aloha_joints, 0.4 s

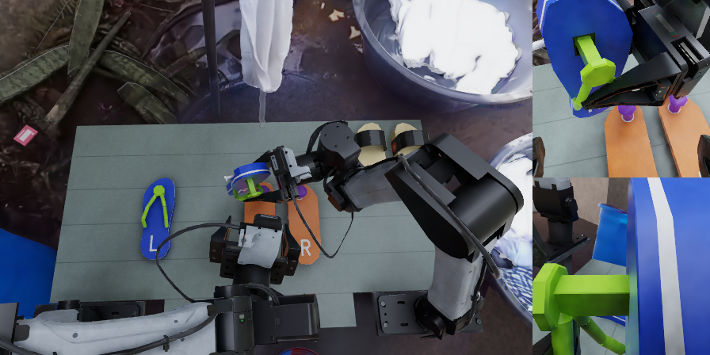R joints 34 122 45 71 -71 -14, 242 21 260, -26 97 -3, 95 26 15, 49. L joints -87 100 63 -38 -59 -67, 159 2 282, 86 -10 -50, -15 -99 -7, 97. Camera 55 3 883, 31 -3 -95, -3 -100 2
[-1.523, 1.739, 1.102, -0.665, -1.026, -1.177, 0.99, 0.599, 2.128, 0.779, 1.241, -1.235, -0.244, 0.50]

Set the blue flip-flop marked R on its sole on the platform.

[-1.509, 1.826, 1.130, -0.651, -1.143, -1.237, 1.00, 0.582, 2.027, 0.757, 1.197, -1.170, 0.123, 0.08]
